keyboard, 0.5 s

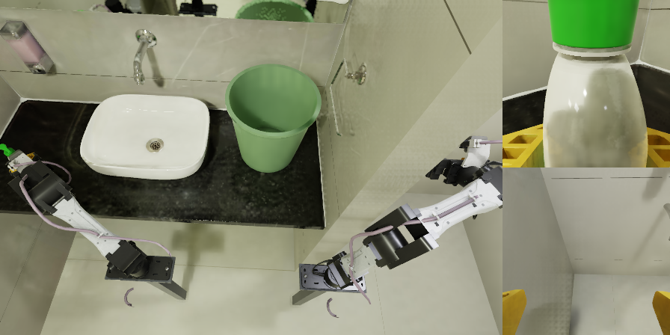R 566 690 425, 1 54 84, 100 2 -2, 94. L -806 924 541, -79 5 61, 61 -3 80, 44. Camera 995, 2 87 50, 100 -2 0

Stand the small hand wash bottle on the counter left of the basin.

L> f5 x3
